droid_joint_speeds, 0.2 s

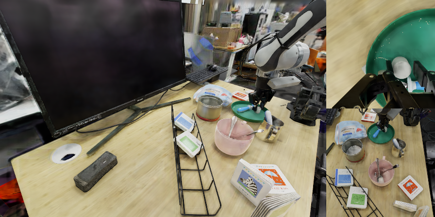R joints -14 30 -18 -118 10 141 -6, 472 -317 34, -11 -1 -99, 52 85 -6, 37. Camera 372 522 439, 57 -63 -53, -73 -68 3

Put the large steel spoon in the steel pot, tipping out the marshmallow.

[0.03, -0.12, -0.02, -0.02, -0.06, -0.10, 0.05, 0.58]
